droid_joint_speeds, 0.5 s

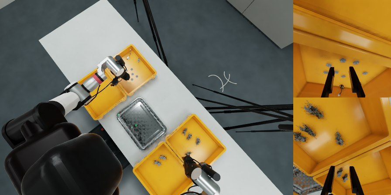R joints -29 -52 1 -85 -56 90 -48, 326 -391 113, 11 -1 -99, -53 -85 -5, 36. L joints -38 29 10 -72 25 82 -106, 382 364 50, -9 -3 -100, -35 94 0, 32. Camera 301 -21 1019, 12 14 -98, 78 -63 0

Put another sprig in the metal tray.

[-0.47, 0.16, 0.18, 0.76, 0.27, -0.27, -0.73, 0.27, 0.00, 0.00, 0.00, 0.00, 0.00, 0.00, 0.00, 0.36]
